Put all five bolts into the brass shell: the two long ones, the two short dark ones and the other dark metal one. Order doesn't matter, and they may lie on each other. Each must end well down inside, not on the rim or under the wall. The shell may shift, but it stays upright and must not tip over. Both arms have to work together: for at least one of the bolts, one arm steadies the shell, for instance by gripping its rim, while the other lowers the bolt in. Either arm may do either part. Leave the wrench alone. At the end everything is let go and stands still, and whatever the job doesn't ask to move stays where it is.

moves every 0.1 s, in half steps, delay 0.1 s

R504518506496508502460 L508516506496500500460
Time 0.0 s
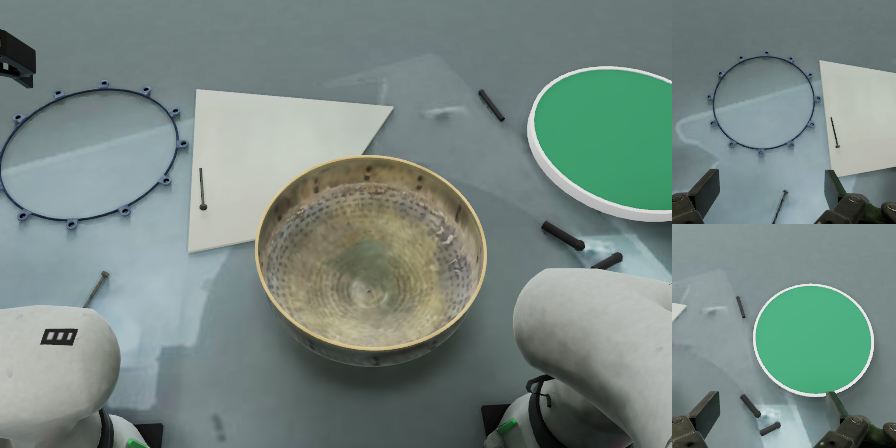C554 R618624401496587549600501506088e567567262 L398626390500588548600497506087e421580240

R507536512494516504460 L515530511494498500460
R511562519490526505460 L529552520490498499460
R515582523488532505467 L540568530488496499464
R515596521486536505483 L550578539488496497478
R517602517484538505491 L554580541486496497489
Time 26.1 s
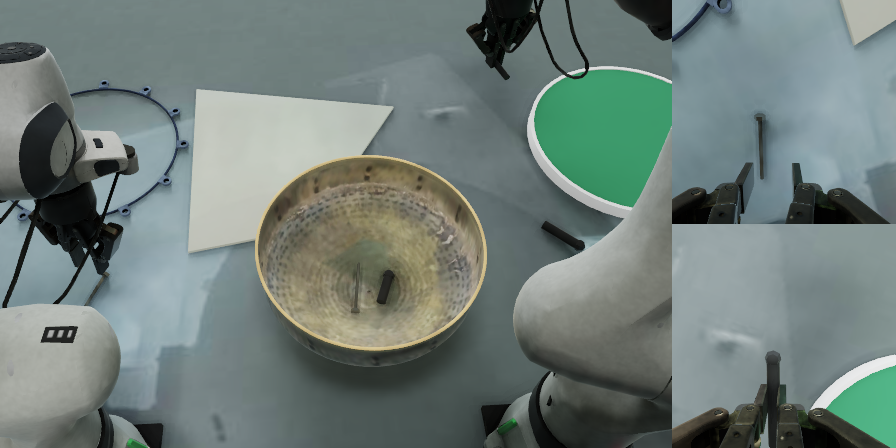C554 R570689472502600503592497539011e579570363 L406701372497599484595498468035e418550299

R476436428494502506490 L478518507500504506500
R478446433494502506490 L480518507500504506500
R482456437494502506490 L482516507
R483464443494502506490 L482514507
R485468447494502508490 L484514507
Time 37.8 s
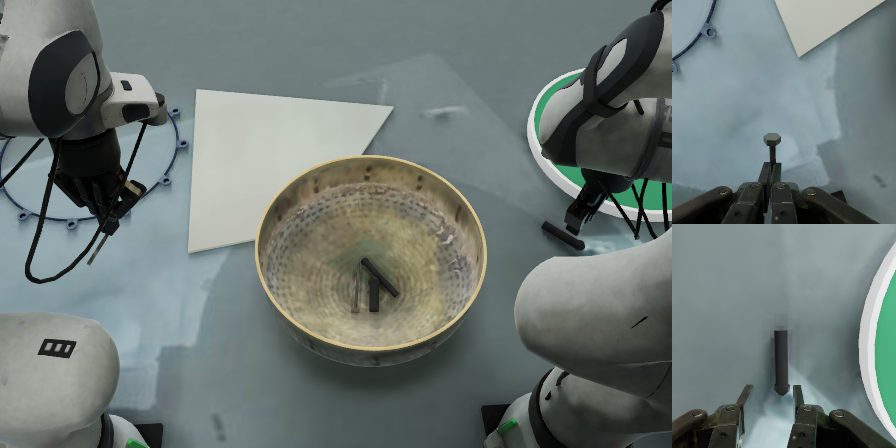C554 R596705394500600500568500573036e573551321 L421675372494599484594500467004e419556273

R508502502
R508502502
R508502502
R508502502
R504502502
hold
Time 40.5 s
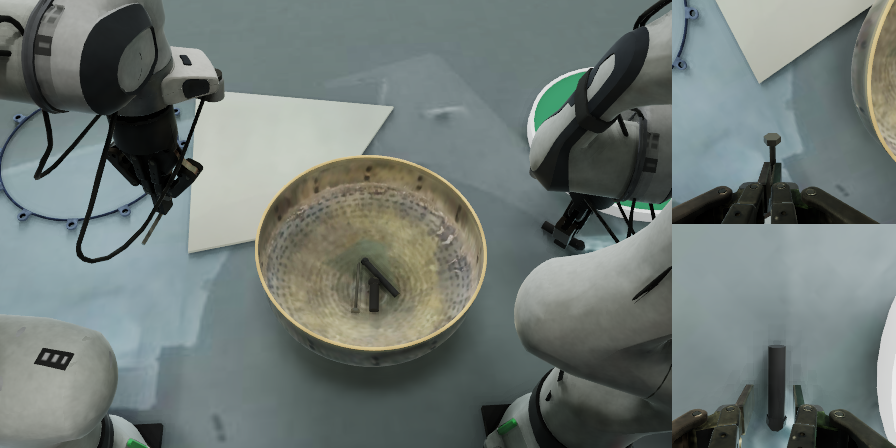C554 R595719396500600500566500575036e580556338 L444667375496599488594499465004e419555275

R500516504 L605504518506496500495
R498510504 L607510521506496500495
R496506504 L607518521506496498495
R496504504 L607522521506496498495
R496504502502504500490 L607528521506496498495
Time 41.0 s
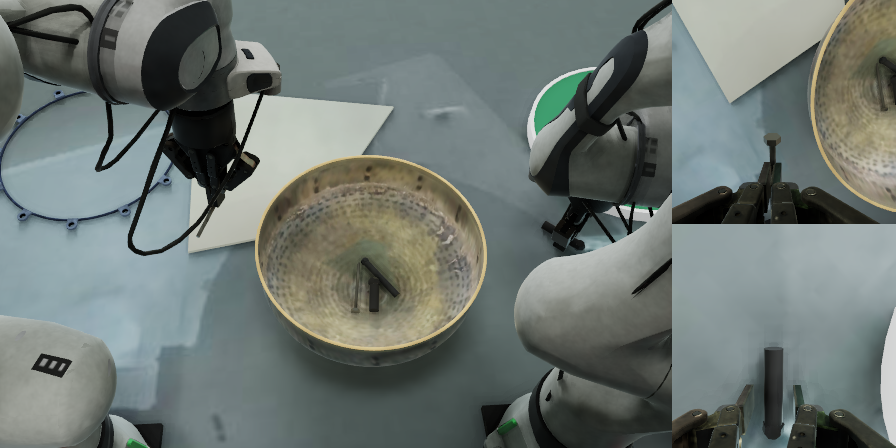C554 R595720396500600500566500575036e581557340 L459667378497599490594500465004e421553281

R498504502500504500490 L605534518506496498495
R498504500500502500466 L605540516506496498495
R498502500500500500474 L603546514506496496495
R498484500500500500477 L597554514506496496495
R498468500500500502485 L593558514506496498495
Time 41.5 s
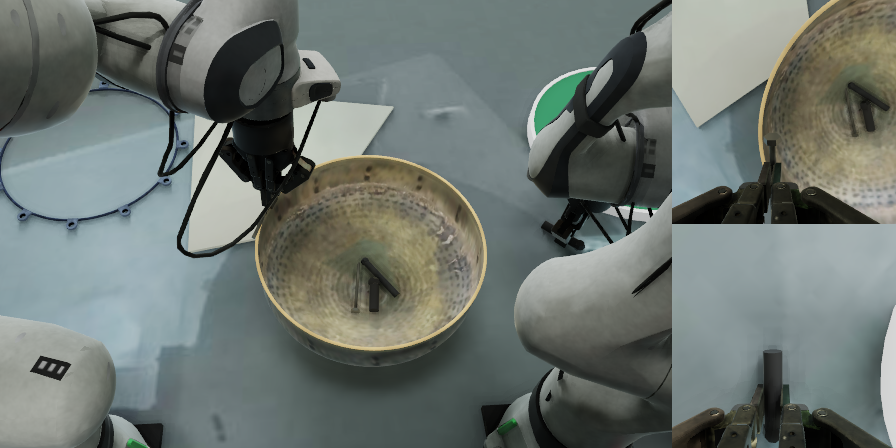C554 R595721396500600500567500574016e581557340 L477674381498600493594500465004e424551294

R496438498500500502485 L583562513506496498495
R492410496500500502485 L573564512508498500495
R494402492 L555554511508498502495
R491388485 L547552511508500502495
R485384477 L543550511508500500495
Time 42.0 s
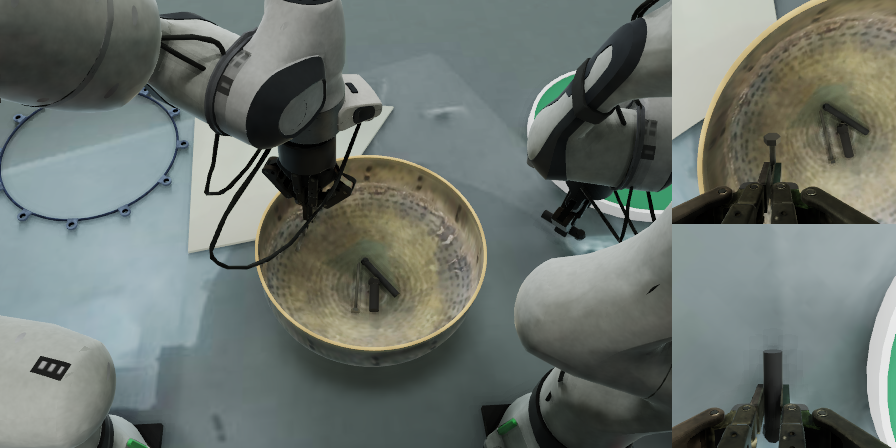C554 R594714398500600500568500573016e578554333 L489684383500600495594498466004e428552308

R476382470 L541550511508500500495
R466382466 L540556508508498500495
R458382463 L538560506508498500495
R452384463 L538562504508500500495
R448386463 L536566500508500498495
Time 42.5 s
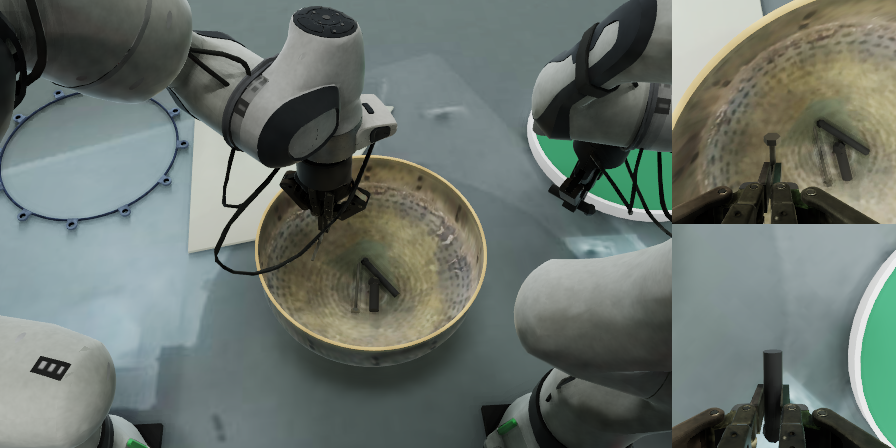C554 R591696398501600499568500573016e570551314 L494694385499600497594499467004e431554320

R446390465 L536568498506500498495
R448404467 L532562496
R454422469e477522388 L528558498
R460436471e484522409 L524556499
R467458476 L522548499
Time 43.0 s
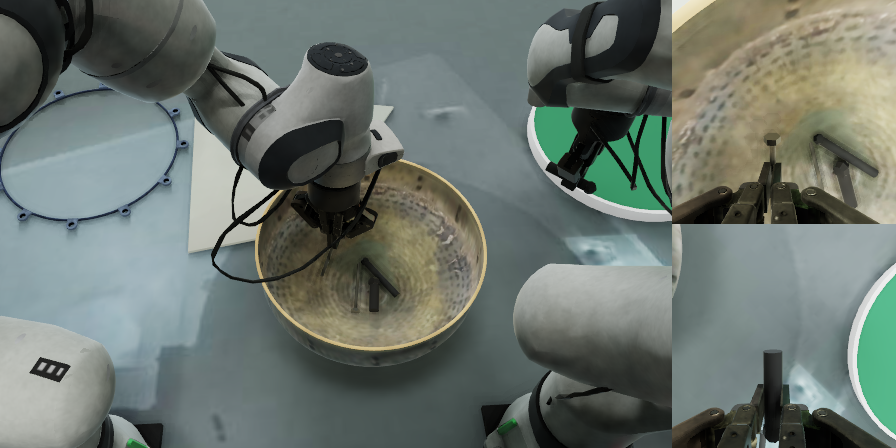C554 R584678395502600500567499574016e564552295 L497707385500600497594500467004e433558333

R477474479 L520542497
R483484481 L518526497
R485488481 L518512497506500498495
R485488481 L516502497506500498495
R485488481 L514498497508500498495
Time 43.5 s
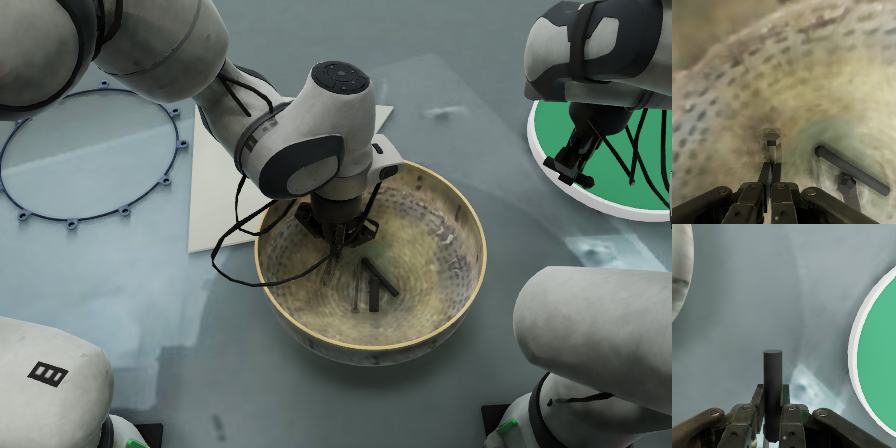C554 R583677394502600500567499574016e563553291 L498713385500600497594499467004e435561339

R485488483 L512498497508500500514
R489490487 L512500497508502500513
R494492492 L508482494506502498513
R498496496 L504462494
L492434496
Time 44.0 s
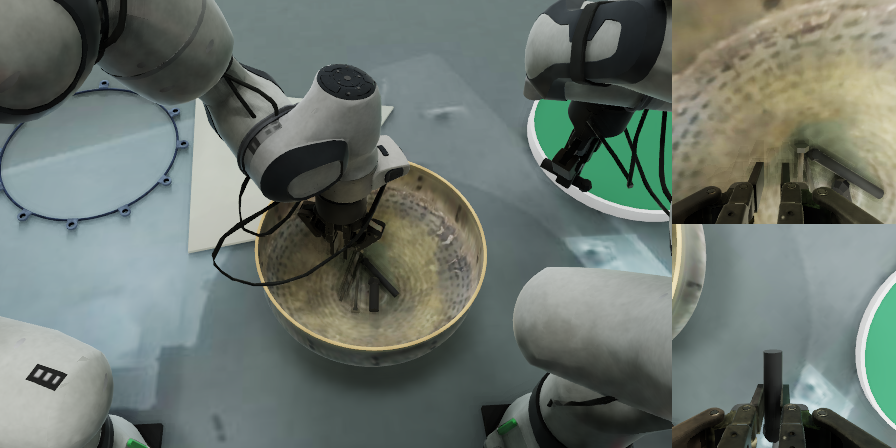C554 R581675392500600500568500573016e563554288 L500712385500600499594500466018e435561338

L482406495
R502504502 L472398492
R502504504 L455392489502500504526
R502504504 L441394484502500504526
R502504504 L433396480500500504525
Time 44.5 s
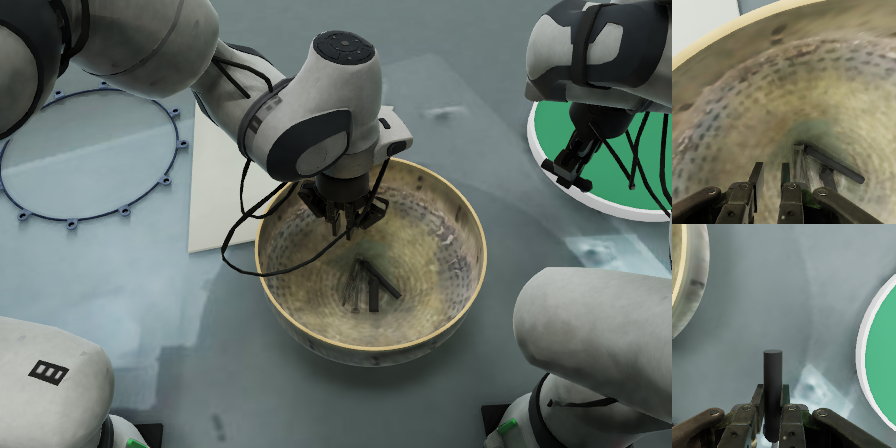C554 R581675392500600501567500574016e562554286 L500698387502600500595498468030e432556326

R502504504 L441424478500502504513
R502504504 L435430478
R502504504 L431432476
R502504504 L437446478
R502504504 L431444482500500500500
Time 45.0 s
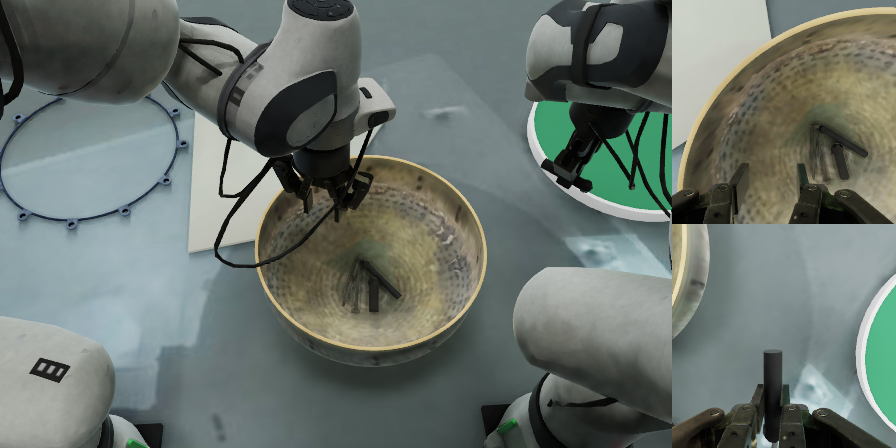C554 R581675392500600501567500574016e562554286 L492685386500600500595500468043e429552310

R502502504 L427446480
R502500506 L425450477
R502498506 L425454477500498500500
R502498506 L443468477
R502498506 L451476475
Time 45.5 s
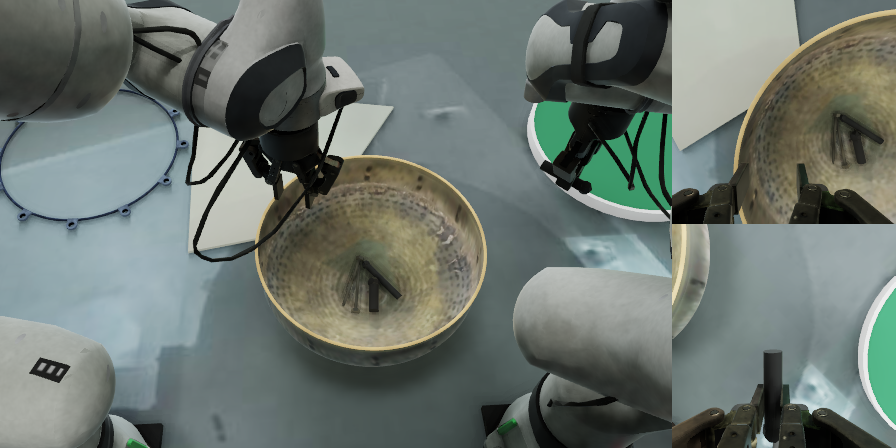C554 R581675392499600500567501574016e563554287 L482678386499600500595501469043e426551300

R502498504 L455482475
L463486476
L463488478
L465490478
L469492478
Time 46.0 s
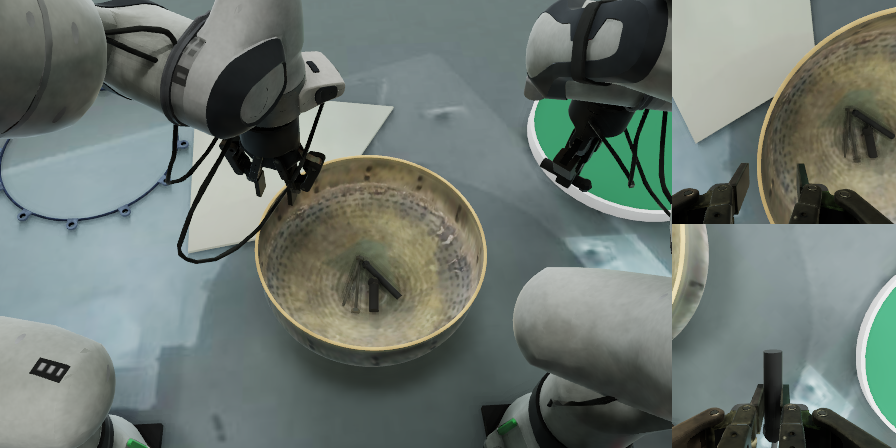C554 R581675392499600500567500574016e563554287 L477675386499600501595501470043e424551294

L471496478496500498500
L471500478
L475500478
L479502479
L481504481
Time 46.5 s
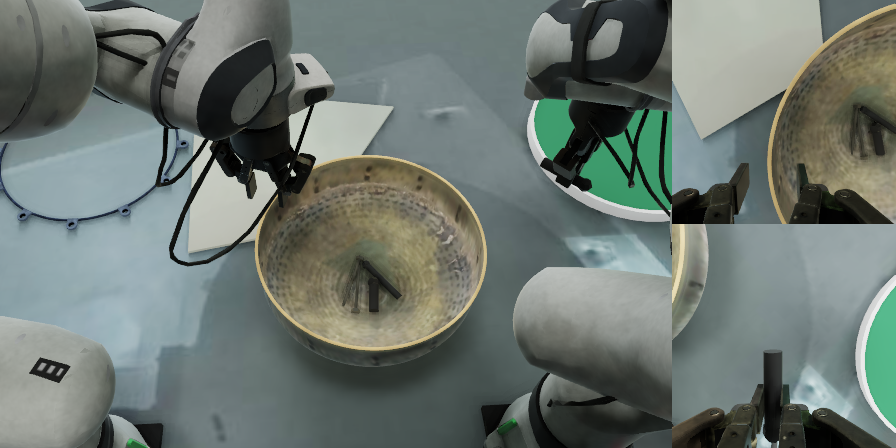C554 R581675392499600500567500574016e563554288 L474676385498600500596502470043e424551293

L485502483
L487500485
L489498487
L489496487
L489496487
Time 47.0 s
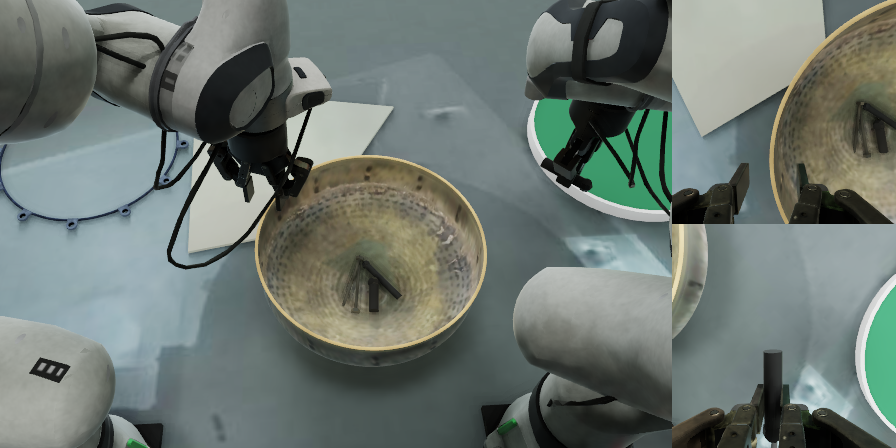C554 R581675392499600500567500574016e563554288 L473677384498600499596501470043e423551293

L489496489
L491496491
L494496494
L498498496
hold
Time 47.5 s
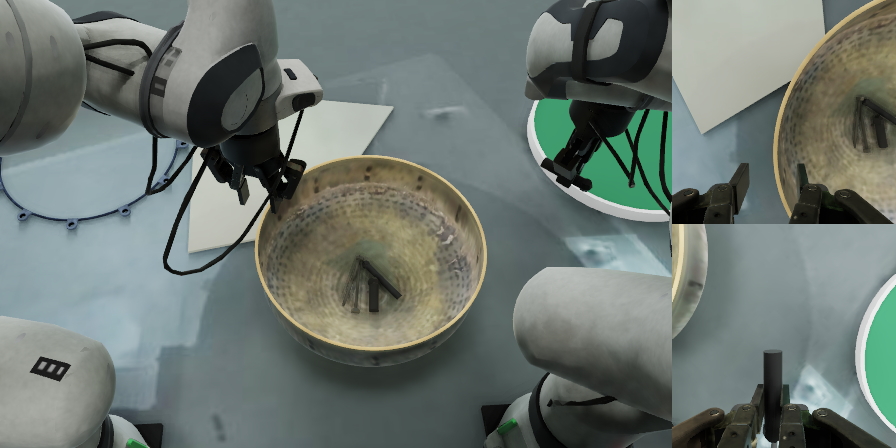C554 R581675392499600500567500574016e563554288 L471677383500600500595500470043e423552290

L504502500
L504502500
L504502502
L504502502
L504502502
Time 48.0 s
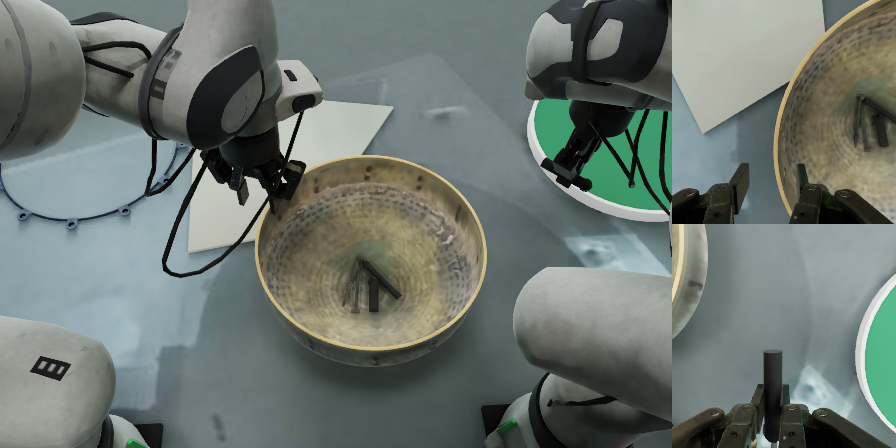C554 R581675392499600500567500574016e563554288 L471676383500600500595500470043e423552290

L504502502
L504502502
L504502502
R472494494 L506526506
R443486488 L505548510
R441484486 L507552510
R425480481 L505558510
R413474473 L502556508
R402472468 L500550508
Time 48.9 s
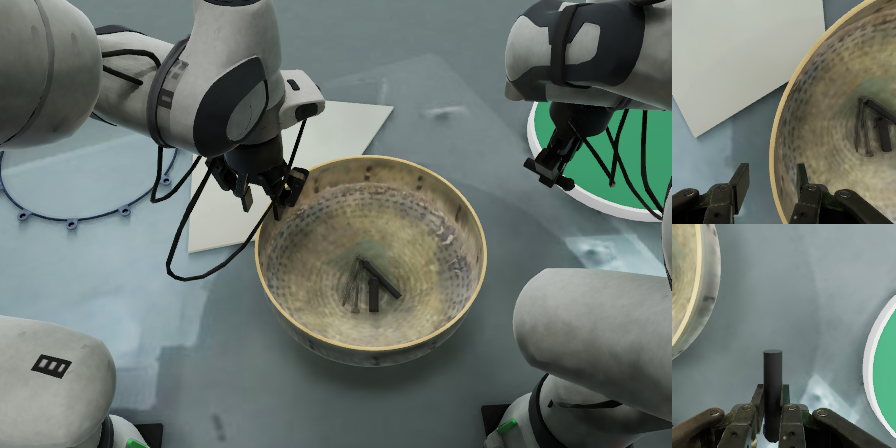C554 R574675393500600500566500575016e562554287 L472682383501600499595499470043e425551295

R396472466 L496546506
R398480464 L496538506
R400486462 L494534506506500502500
R404498460 L494526506506500504500
R404504462 L492522504506500504500
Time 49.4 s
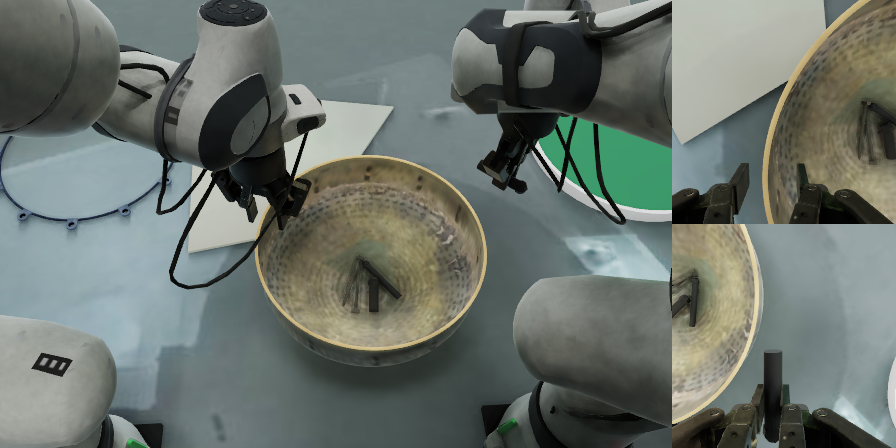C554 R554674390500600500566500575016e562556282 L473689384502600498595497470043e426551302

R408514464 L492516504506500504500
R412522469 L492512506506500504500
R417536473 L492510506506500504482
R419550477 L492506506506500504482
R425564479 L492504504504500504460
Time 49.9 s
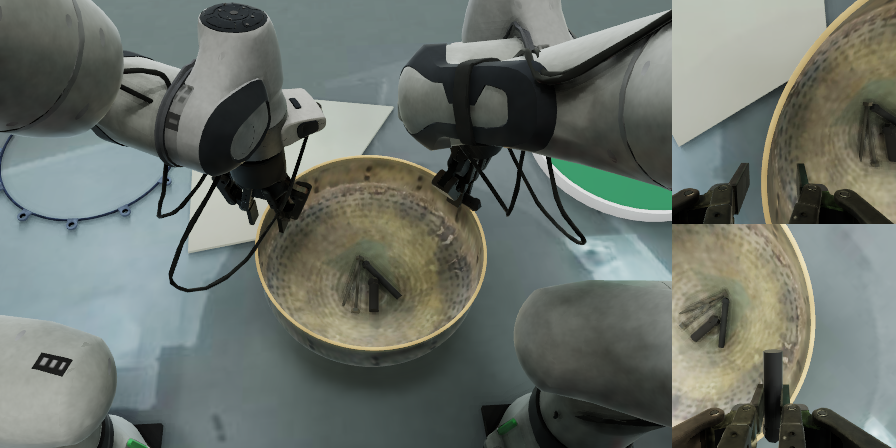C554 R539679385500600501566499575016e562556283 L473690384502600498595497470029e426551303

R429574482 L490504503504500504471
R439584484 L490502503504500504474
R445588487496504502490 L492500504504500504489
R453594487496504502490 L494500504504500504493
R459596487496504502490 L494500504504500504493
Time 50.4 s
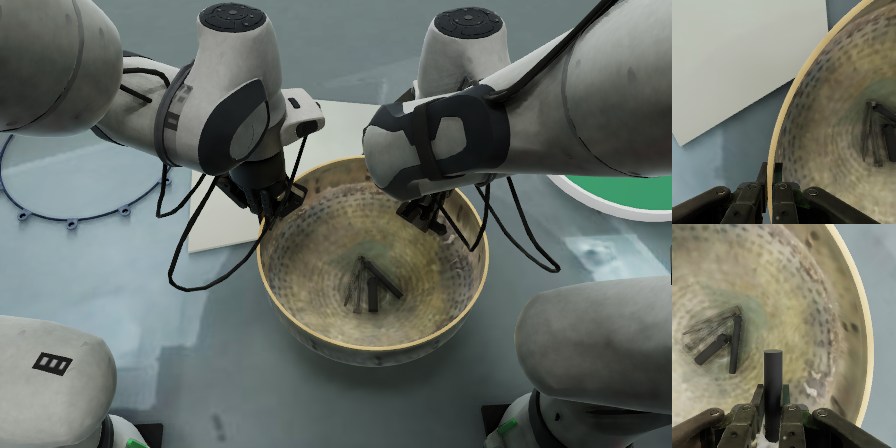C554 R530693383501600502566498575016e560553296 L473690384502600498595497470007e426551303

R469592490 L494500504504500504493
R480586495 L494500504504500504493
R490570497 L494500504504500504493
R494558500 L494500504504500504493
R496540502 L494500504
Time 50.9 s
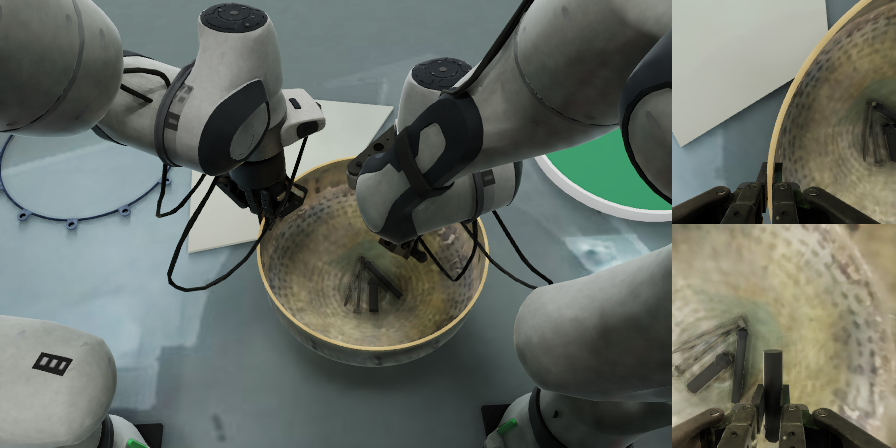C554 R526708382500600501567500575016e559552315 L473690384501600498595498469007e426551303

R496526504 L494500504
R494514504 L494500504
R494504506 L496500504
R494500504 L496500502
R496498504 L496500502
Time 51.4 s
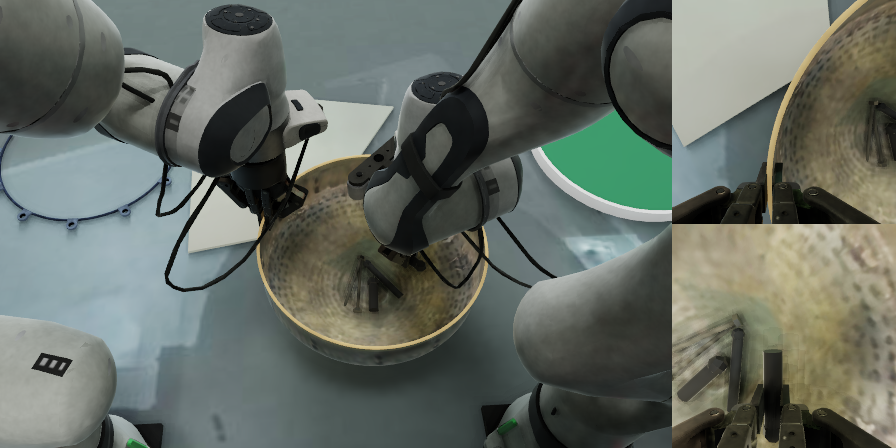C554 R526712381499600500567501574016e559552323 L472690384500600499595500469007e426551303

R496492504502500498514 L496500502
R498486504502502498513 L496500502
R500458502500502498513
R504430498
R514404493
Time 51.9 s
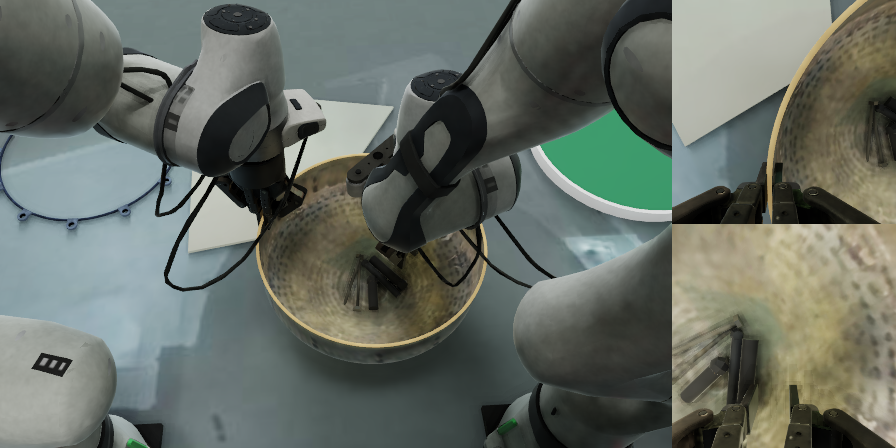C554 R525710382498600498569502573029e559552319 L472690384500600499595500470007e426551303

R523384489504496496500
R527374484506496496500
R521398481506496498500
R528404474506496498507
R534410466504496500507
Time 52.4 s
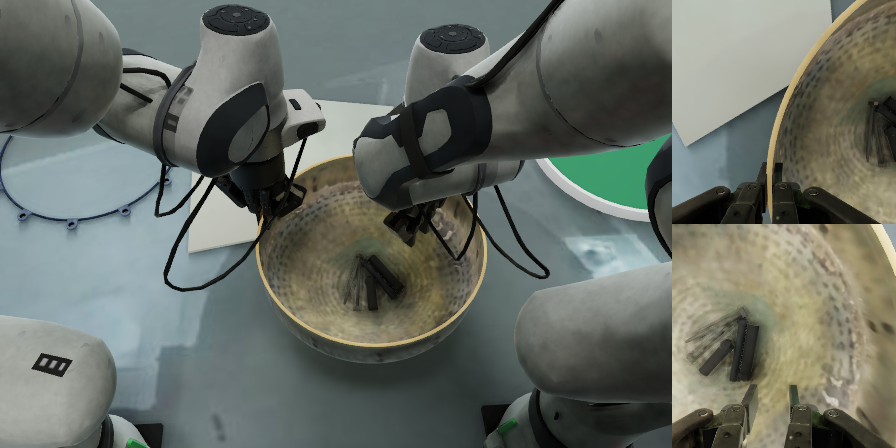C554 R529694382501600499568500573029e560553297 L472690384500600500595500470007e426551302

R542408461502496502507
R532422466
R534420464504496504500 L500496500500500500529
R537418458 L500492500500500500529
R541412454 L500488500500500500529
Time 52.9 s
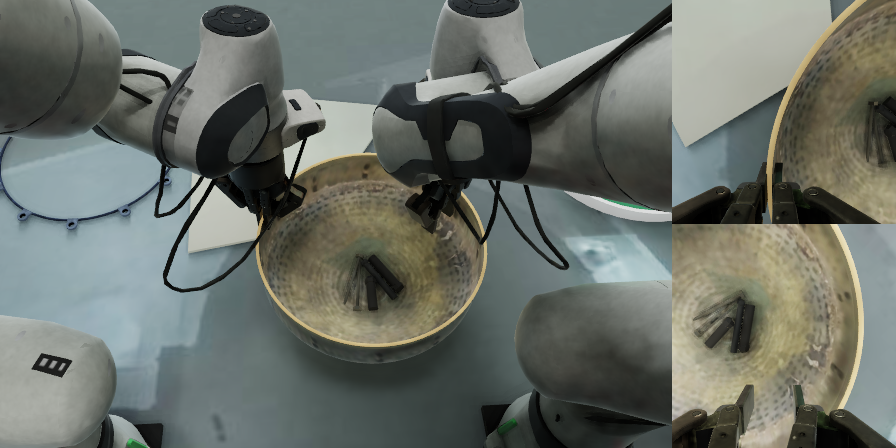C554 R536681379502600499569500573036e563558278 L472690385500600500596500470016e426551302

R534426460502496504500 L500488496500500500519
R540424460504496502500 L504464496498502502507
R547420457504494500500 L504440496
R538438462502494500500 L504416500
R526456472502494500500 L506404504
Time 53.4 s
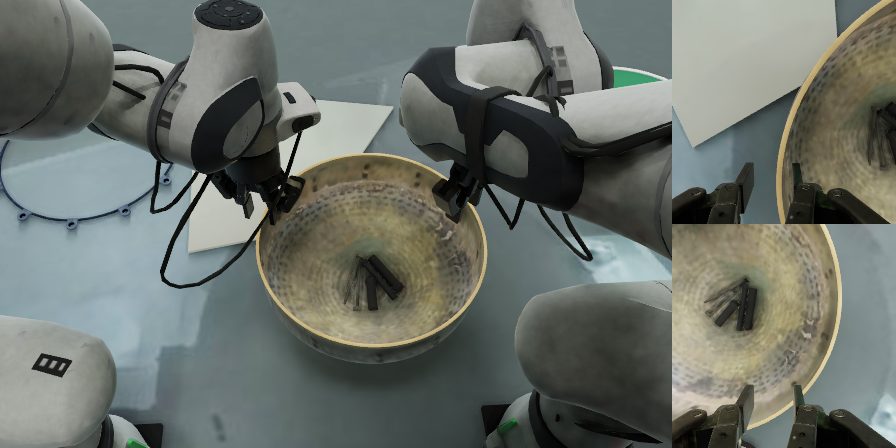C554 R542668375500600499569500572036e565565265 L470686386500600501596500472035e425551298

R515474479502494500500e507536454 L508406504
R511488481500494500500e502526468 L510420501496506500500
R509492483 L512436497494508498500
R509494485 L512450495492508498500
R507492486 L514458493492508498500
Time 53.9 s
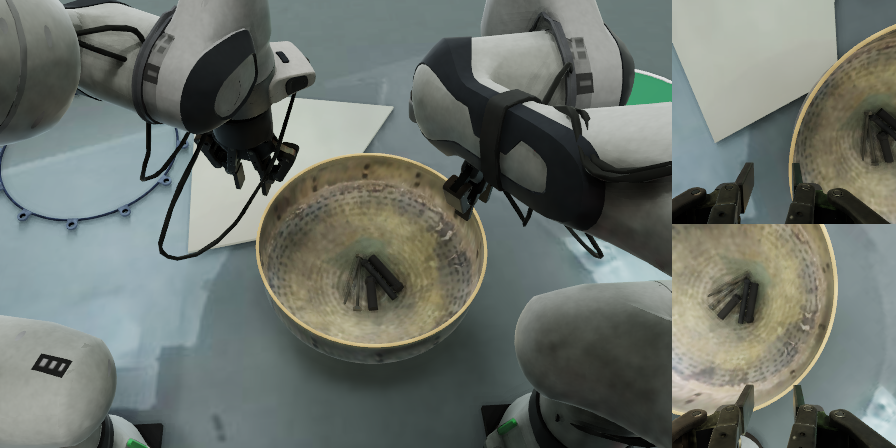C554 R543666373500600499568500573036e566568260 L468672389499600504596502473035e423552290

R507492490 L517464491492508498500
R504494494 L519468491492508498500
R502496498 L519468489490508499500
L517468489490508499500
L517466491490508499500
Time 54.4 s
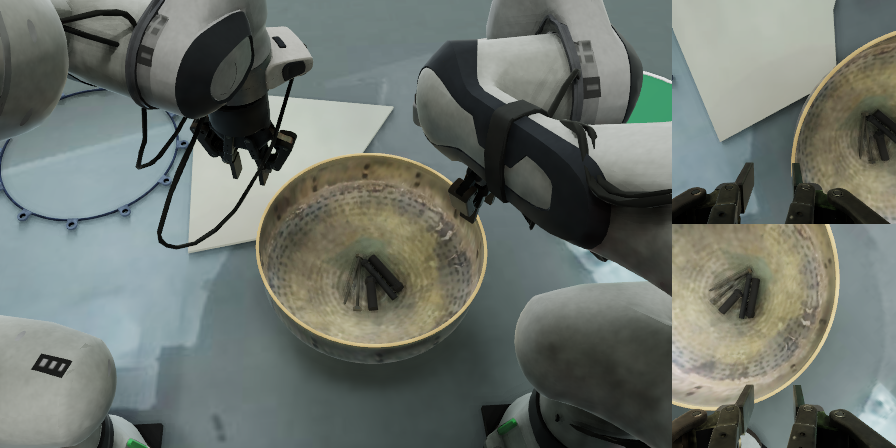C554 R544665372501600501567499574036e566570257 L468669390499600503596502474035e422552288

L517472491492508498500
R496502502 L515478491492508498500
R496502502 L515484489492508500500
R496502502 L515486487492508500500
R496502502 L515486485492508500500
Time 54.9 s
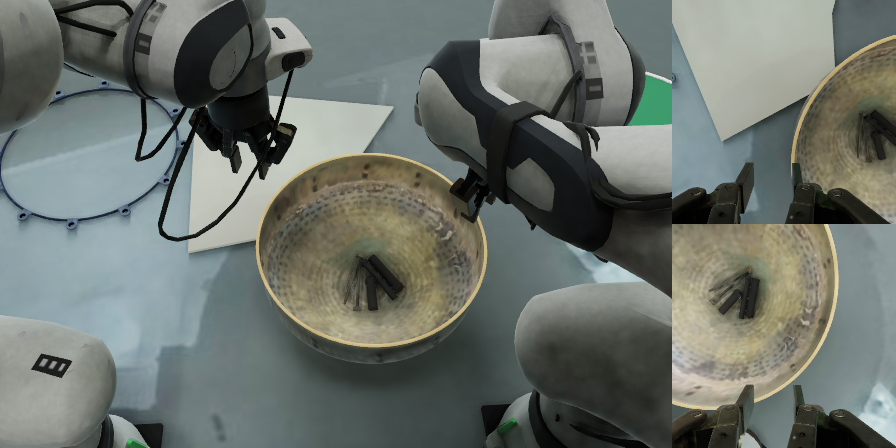C554 R544665372500600501567499574036e566571257 L468667390500600503597501474035e422552288

R496502502 L515486487492508500500
R496502502 L515488489494508500500
R496502502 L515492491496506498500
R496502502 L510498495
R496502502 L508502494
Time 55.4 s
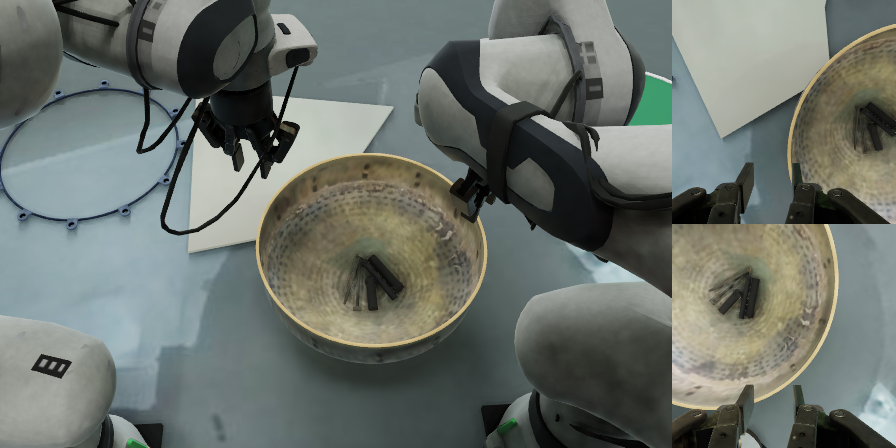C554 R544665372500600501567499574036e566571257 L470665389499600501595501470035e422552288

R496502502 L506504496
R496500502 L504504496
R496498504 L502502498
R496496504
R496496504
